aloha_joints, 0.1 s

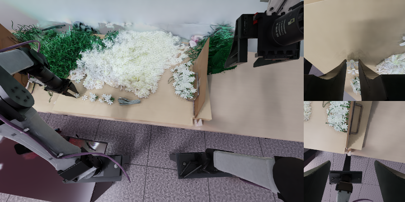R joints -10 86 111 -87 -6 -11, 279 -271 319, 48 1 -88, 3 -100 0, 87. L joints 30 126 93 -58 1 -42, 343 401 17, -1 -1 -100, 95 -31 0, 22. Camera 52 2 564, 41 -3 -91, -3 -100 2
[0.523, 2.194, 1.619, -1.011, 0.010, -0.732, 0.25, -0.183, 1.499, 1.932, -1.515, -0.097, -0.184, 1.00]

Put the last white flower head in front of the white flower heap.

[0.528, 2.189, 1.611, -1.010, 0.008, -0.738, 0.17, -0.183, 1.499, 1.932, -1.515, -0.097, -0.184, 1.00]
